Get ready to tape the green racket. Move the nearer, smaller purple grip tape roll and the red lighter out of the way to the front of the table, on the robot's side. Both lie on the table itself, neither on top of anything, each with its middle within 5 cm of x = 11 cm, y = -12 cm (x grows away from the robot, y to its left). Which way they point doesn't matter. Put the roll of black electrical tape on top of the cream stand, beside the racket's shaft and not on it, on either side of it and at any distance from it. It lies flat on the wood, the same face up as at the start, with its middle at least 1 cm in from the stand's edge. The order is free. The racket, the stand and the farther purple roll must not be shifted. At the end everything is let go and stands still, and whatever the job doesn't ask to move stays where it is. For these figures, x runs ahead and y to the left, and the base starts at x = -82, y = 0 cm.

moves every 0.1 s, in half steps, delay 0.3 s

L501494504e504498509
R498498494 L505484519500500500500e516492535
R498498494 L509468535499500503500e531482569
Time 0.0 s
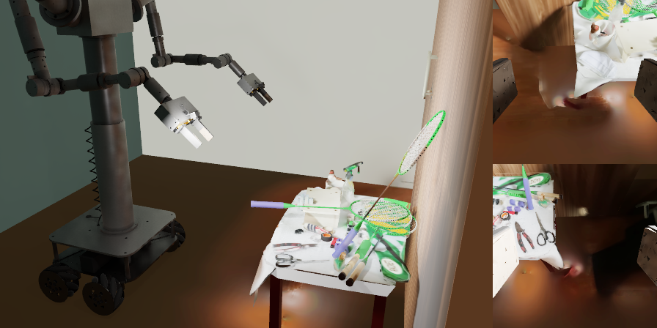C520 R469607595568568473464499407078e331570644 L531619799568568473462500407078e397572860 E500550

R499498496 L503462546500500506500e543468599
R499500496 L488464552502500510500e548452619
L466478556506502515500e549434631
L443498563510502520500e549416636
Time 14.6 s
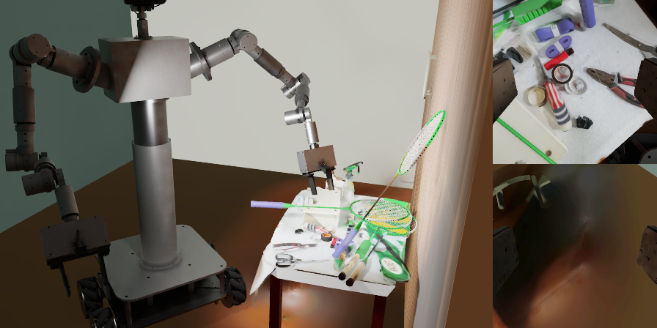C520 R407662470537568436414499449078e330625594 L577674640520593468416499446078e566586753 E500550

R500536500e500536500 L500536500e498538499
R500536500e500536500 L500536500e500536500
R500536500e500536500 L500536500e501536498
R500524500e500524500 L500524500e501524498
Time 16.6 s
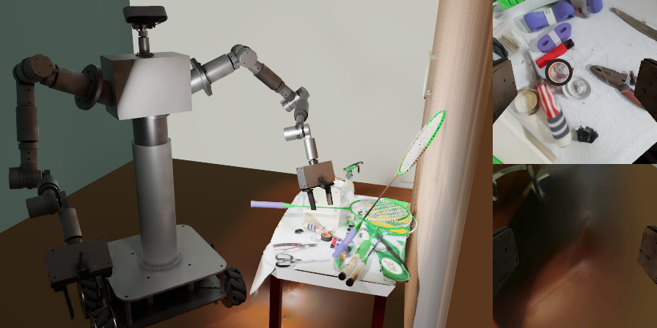C520 R407676470537567436414499449078e330640594 L577689640520593468416499446078e566600753 E500550

R500506500e500506500 L500504500e501506498
Re500506500 Le503504499
Re498506499 Le503504499
Re498506499 Le503504499
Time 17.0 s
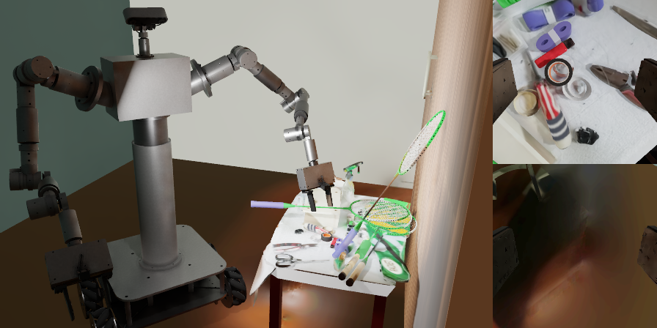C520 R407678470537567436414499449078e330640594 L577690640520593469416499446078e566601753 E500550

Re501506498 Le503502499
Re500506500 Le503504499
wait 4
L508518502508506502482
L519534504514512504482
L526548504523522509493
L528558503531532514500
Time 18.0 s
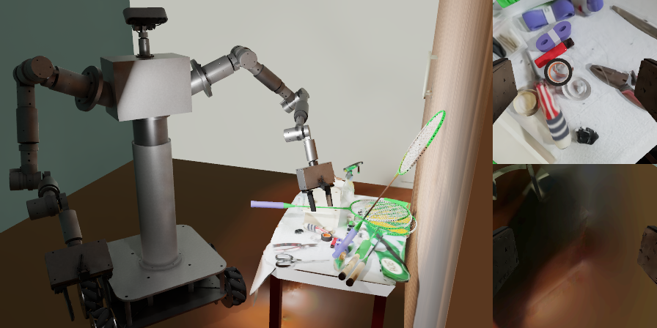C520 R408678470537567436414499449078e330640594 L577692640518594470415499447067e567601750 E500550

L526564499533534515500
L518568497534534513500
L508560495523522509500
L499552490510512506500
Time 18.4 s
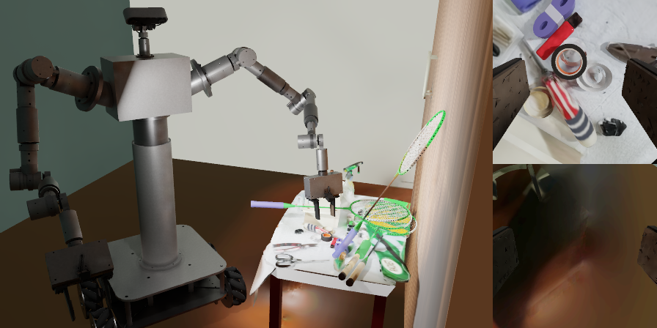C520 R408678470537567436414499449078e330640594 L583704642506599488406501467061e572601738 E500550

L499530497505506503500
L499508497
hold
hold
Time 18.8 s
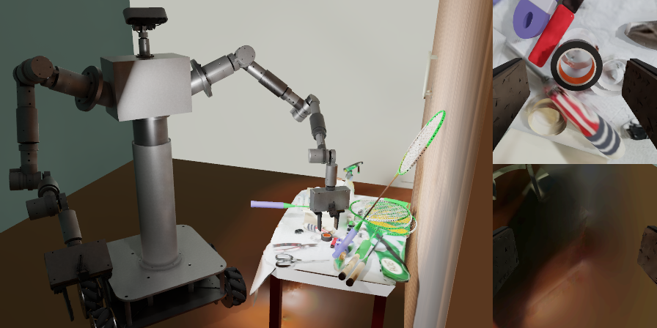C520 R407678470536567436414499450078e330640594 L583715642500600501402500479061e573603725 E500550

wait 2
L501514503
L502528504
L502532504
L499532502
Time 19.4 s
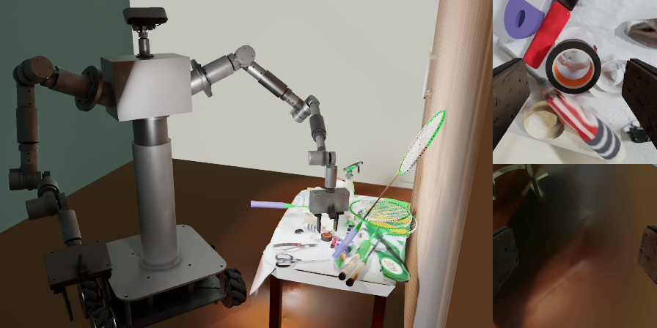C520 R407678470536567436414499450078e330640594 L583715641500600500402500479061e572605724 E500550

L498526499
L498518499
L500508500500502500475
L500504500500502500475
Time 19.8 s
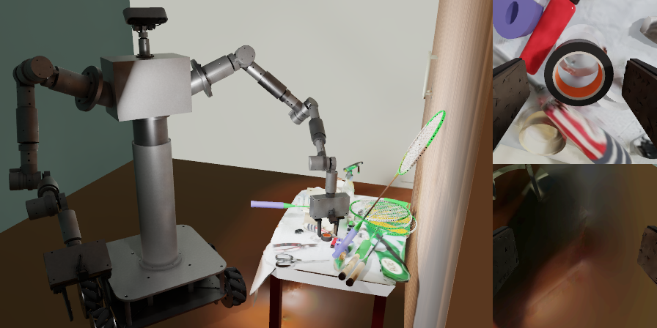C520 R407678470536567436414499450078e330640594 L584721642500600500402500479061e571606723 E500550

L500502500500500500491
L500500500500500500493
L500500500500500500493
L500502500500500500493
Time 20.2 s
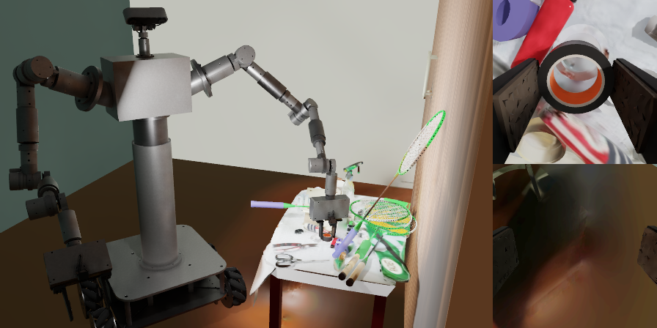C520 R407678470536567436414499450078e330640594 L584723642500600500402500480044e571606723 E500550

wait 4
L500484500
L500468500
L500448500500498500490
L503432499500494500490
L504410505500488500490
L504396509500482500490
L512408539500480500490
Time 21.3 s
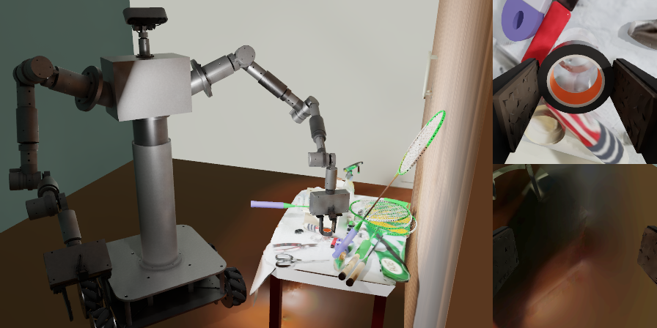C520 R407678470536567436414499450078e330640594 L583713641500600500402500478044e573603726 E500550

L518426568500478500490
L525464605501474498490
L529490626501472498490
L528502632502472501490
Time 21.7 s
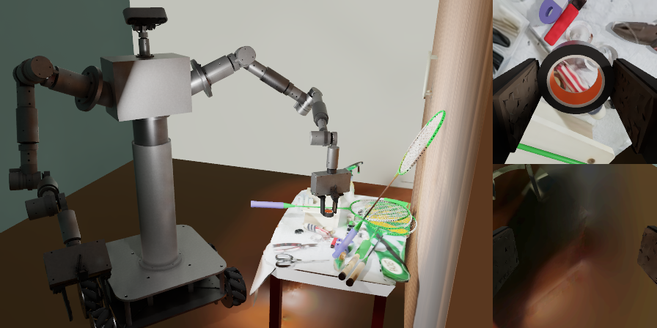C520 R406678470536567436414499450078e330640594 L585693648499600500407499464044e576594736 E500550

L528502627502474501490
L523512608502478501490
L518522589502484501490
L511540553500490500490
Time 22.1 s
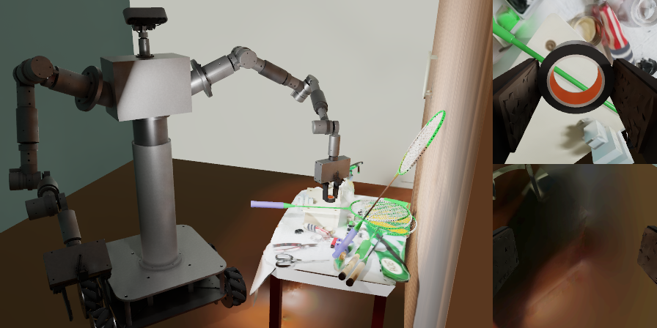C520 R407678470536567436414499450078e330640594 L591692673500600500416500446044e574584755 E500550

L505554524500492500490
L499544506
L497530501
L498514499500500500517
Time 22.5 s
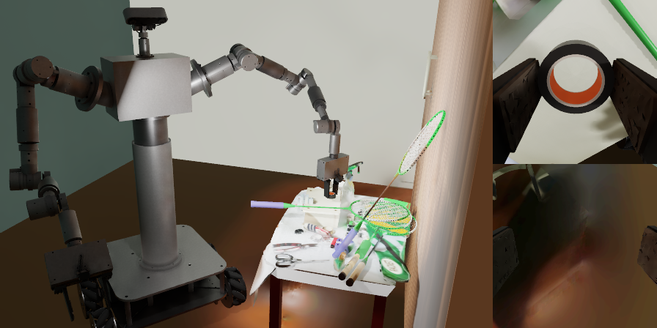C520 R408678470537567436414499449078e330640594 L593699687499600500421500438044e570581764 E500550

L499504497500502500517
L500502500500500500507
hold
hold
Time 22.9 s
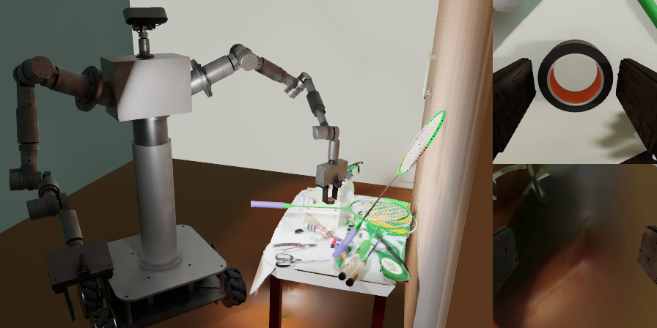C520 R408678470537567436414499449078e330640594 L593703687499600500422499438060e569584764 E500550

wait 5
L501484498
L500468500
L501450494501498498518
L502440489501496498518
L502460462498492499505
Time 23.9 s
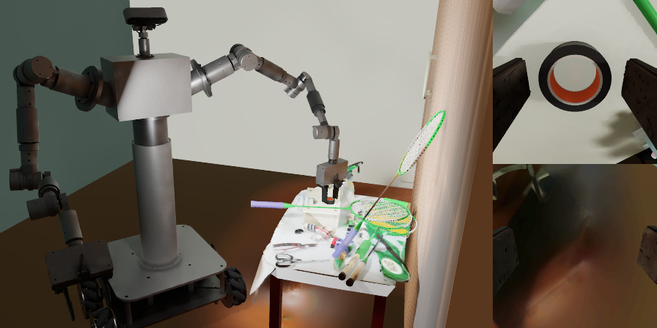C520 R408678470537567436414499449078e330640594 L593700686499600500421499438060e570583764 E500550

L501482436498490499500
L499498407498486499500
L500504391498482499500
L499506376498478499500
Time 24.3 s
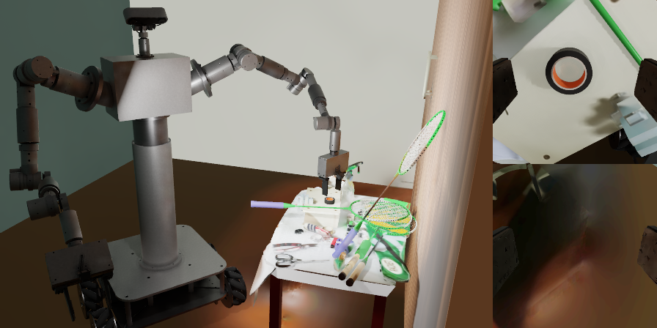C520 R408678470537567436414499449078e330640594 L593691679500600500425500434078e572582760 E500550

L498506369498476499500
L495510367497476498500
L497512368497476498500
L497536391498480499500
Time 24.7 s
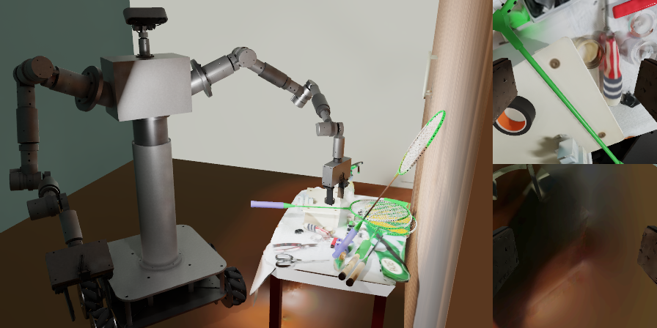C520 R408678470537568436414499449078e330640594 L593693656501600500438500422078e575593742 E500550

L496560412498482499500
L495574449498484499500
L496578479498488499500
L497566494500494500500
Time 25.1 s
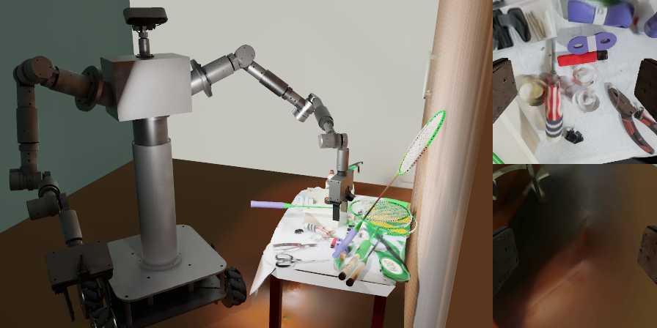C520 R407678470537568436414499449078e330640594 L593701634502600499451501413078e573603722 E500550

L498554499500496500500
L498528499
L498508499
hold
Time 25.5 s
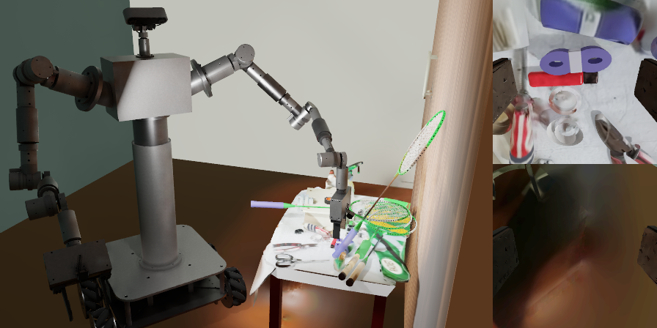C520 R406678470536568436414499450078e330640594 L593715630503600499457500410078e570609715 E500550

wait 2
L500516500500502500500
L502530501500504500500
L501534503
L499534502500502500500
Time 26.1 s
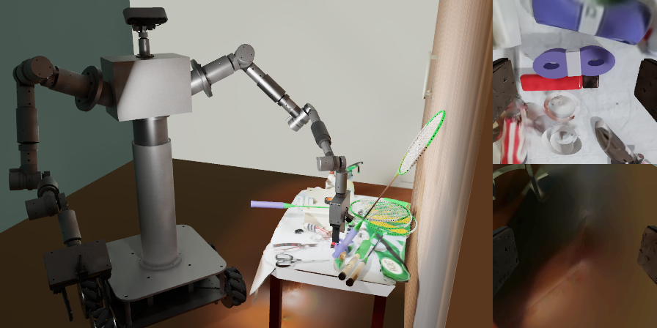C520 R406678470536568436414499450078e330640594 L593717630503600499457500410078e568611714 E500550

L500526500
L498518499
L498510499499502502474
L500504500500502500474
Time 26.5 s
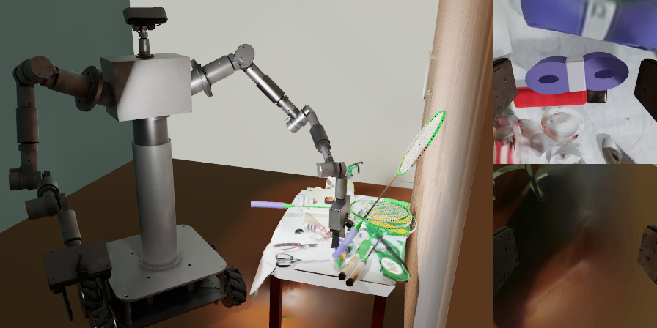C520 R406678470536568436414499450078e330640594 L593723631503600499455500411078e567612712 E500550

L501500498500500500490
L500500500500500500492
L500502500500500500492
L500502500500500500492
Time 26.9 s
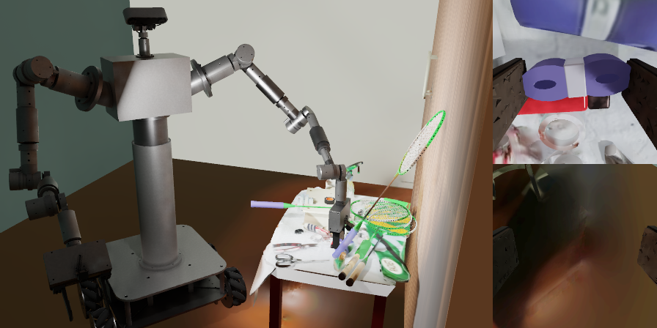C520 R406678470536568436414499450078e330640594 L593724630503600499454500411060e566613712 E500550

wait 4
L500486500
L500472500
L497454501
L496440502500498500490
L471444513500494500490
L446452524500492500490
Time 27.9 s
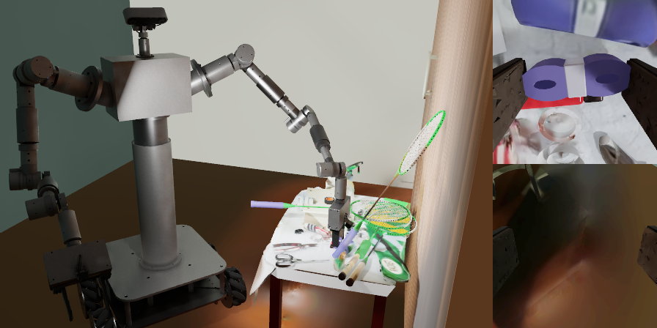C520 R406678470536568436414499450078e330640594 L592719630503600498454500411060e568611714 E500550

L420476539500490500490
L400496544500488500490
L391504548502486501490
L387504550502486501490
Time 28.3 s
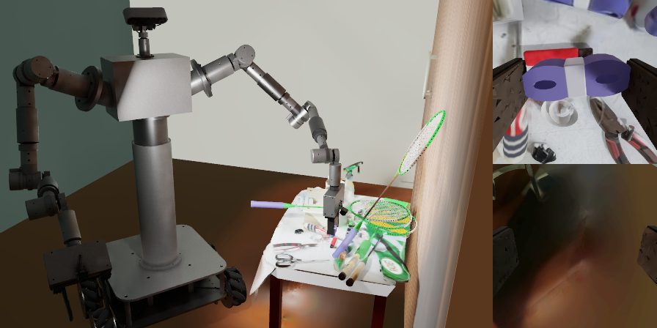C520 R406678470536568436414499450078e330640594 L582708633503600498460499408060e569610722 E500550

L391506548500486500490
L395510545500488500490
L421534533502492501490
L445556523502492501490
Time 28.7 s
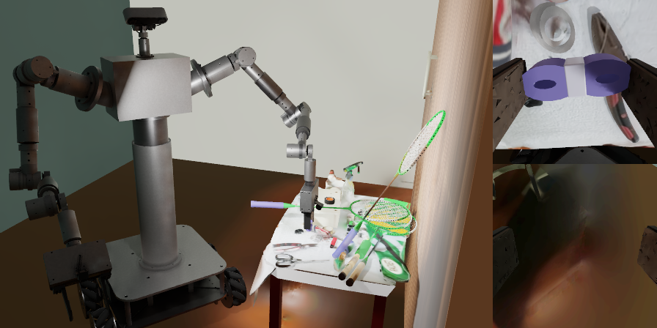C520 R407678470536568436414499450078e330640594 L559709643503600498470499404060e563614732 E500550

L471558513
L487556506
L497540501
L500526500
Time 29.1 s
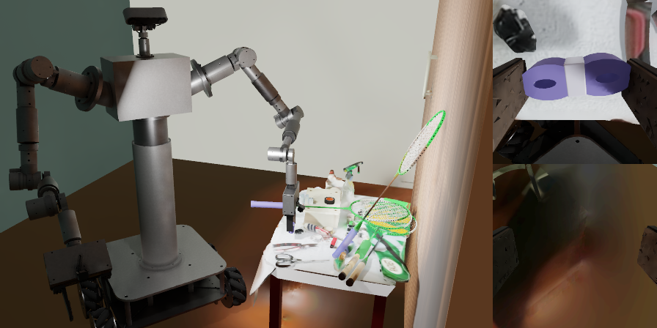C520 R407678470536568436414499450078e330640594 L545718648502600499476500403060e557619736 E500550

L500512500500500500514
L498504499500500500514
L500500500500500500506
hold
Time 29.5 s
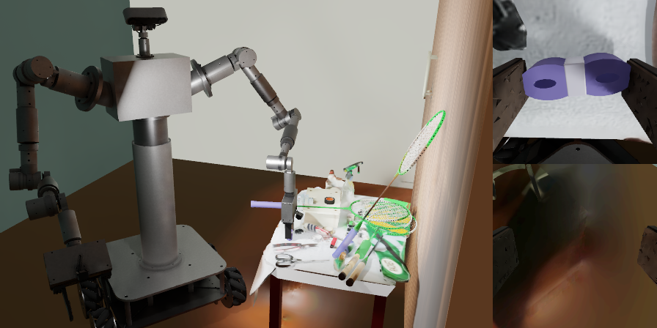C520 R407678470536568436414499450078e330640594 L546724649503600500476500403067e555620735 E500550

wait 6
L500484500
L500468500
L504450498500514500460
L512436495500528500460
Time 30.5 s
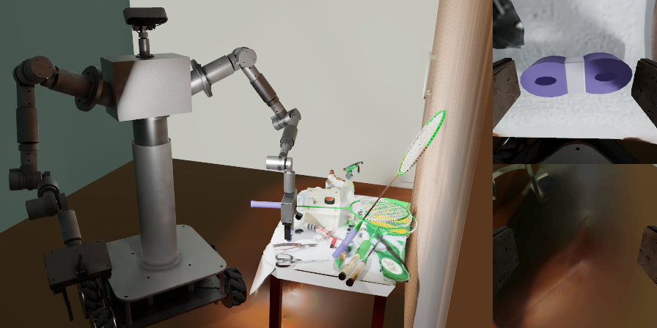C520 R407678470536568436414499450078e330640594 L545723649503600500476500403074e556620736 E500550

L530450488500540500475
L544468480500548500492
L549484475501550498500
L547494474501550498500
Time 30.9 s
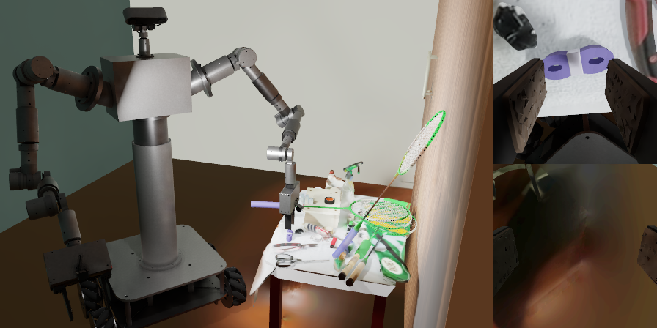C520 R407678470536568436414499450078e330640594 L547712648501600499458500409034e561615735 E500550

L546498476502550501500
L546498476502550501500
L545498475500550500500
L544500477500550500500
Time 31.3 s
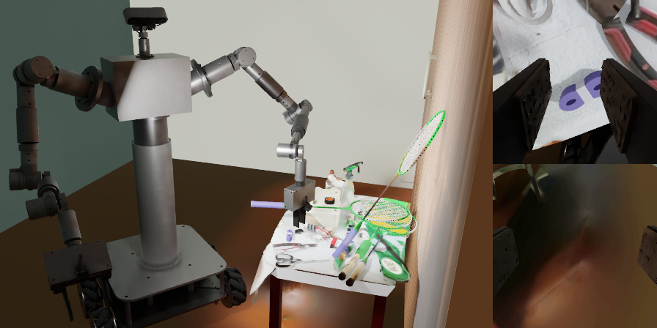C520 R407678470536568436414499450078e330640594 L558710643501600499426501433031e568609730 E500550

L544500477500548500500
L542498476500548500500
L544498477500550500500
L544498477500550500500
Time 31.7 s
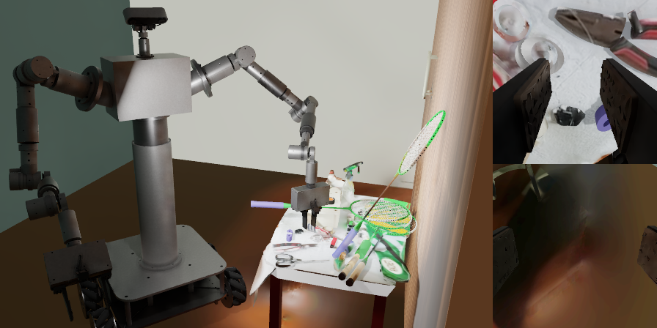C520 R407678470536568436414499450078e330640594 L567710638501600499406500465031e573604725 E500550

L546500476500548500500
L547502474502548501500
L551510472502550501500
L553518469500550500500
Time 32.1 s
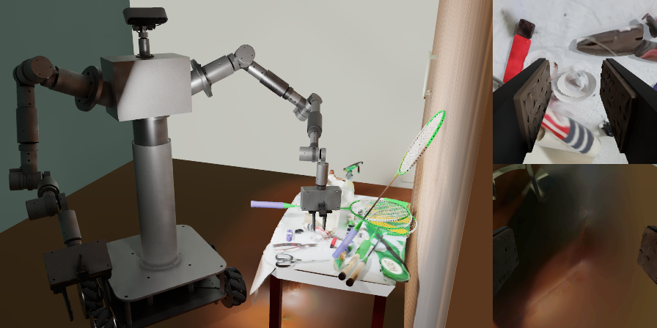C520 R407678470536568436414499450078e330640594 L576710634500600499400500504031e575601719 E500550

L538530478500532500500
L517540487500518500500
L504526493500510500500
L501508498
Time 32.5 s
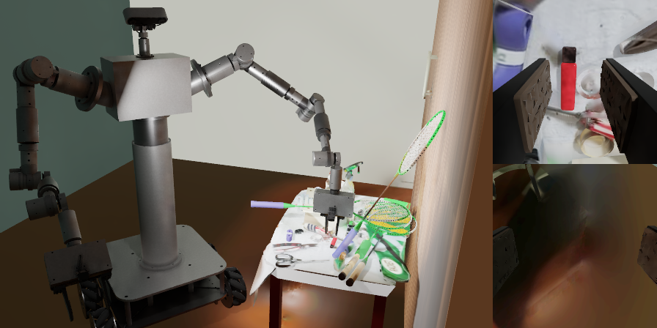C520 R407678470536568436414499450078e330640594 L587714629500600500407500536031e576600712 E500550

hold
hold
hold
L497516498500496500500
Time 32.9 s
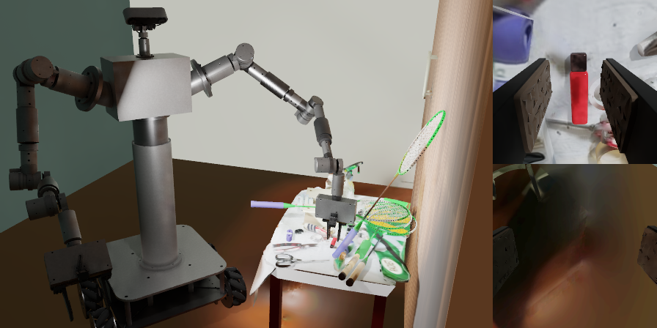C520 R407678470536568436414499450078e330640594 L587718629500600500408500540031e574602709 E500550

L493530496
L492536498500496500500
L496536500
L498528499
L497518498
L498510499500500500478
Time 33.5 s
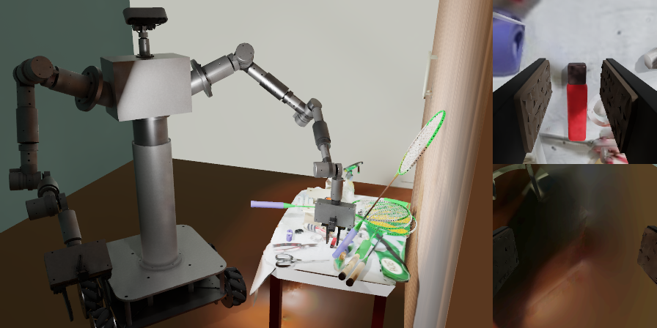C520 R407678470536568436414499450078e330640594 L587724628500600500407500537031e572604707 E500550

L500504500500500500478
L500500500500500500492
L500500500500498500494
L500500500500498500494
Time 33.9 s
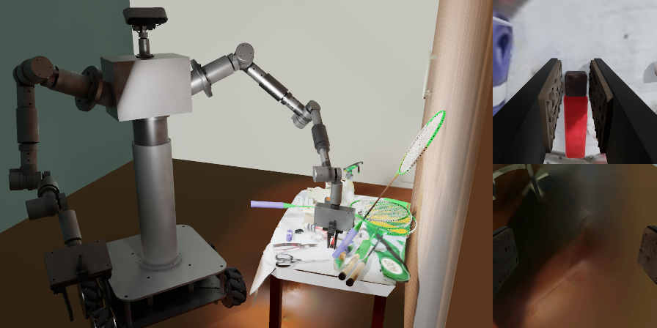C520 R407678470536568436414499450078e330640594 L586726628500600500407500537015e571606706 E500550

L500500500500500500494
L500502500500500500504
hold
hold
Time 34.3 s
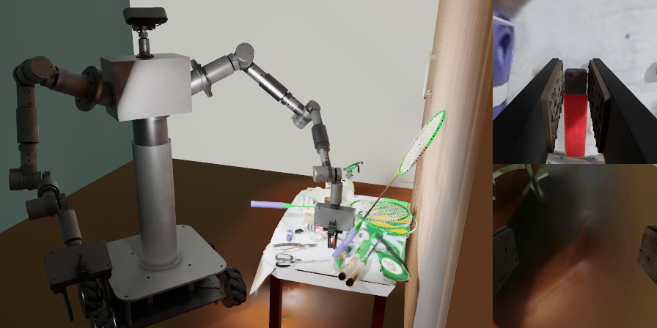C520 R407678470536568436414499450078e330640594 L587726628500600500407500537014e571606706 E500550

hold
hold
hold
hold
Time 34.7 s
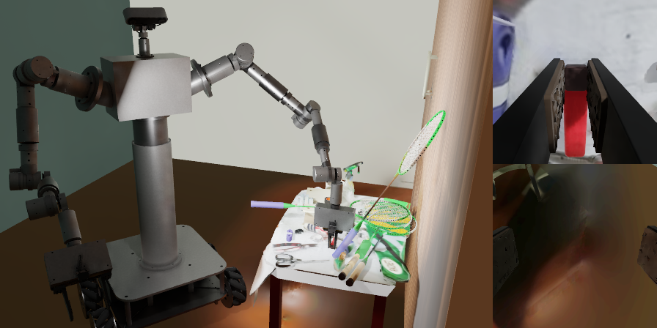C520 R407678470536568436414499450078e330640594 L587726628500600500407500537013e571606706 E500550

hold
hold
hold
hold
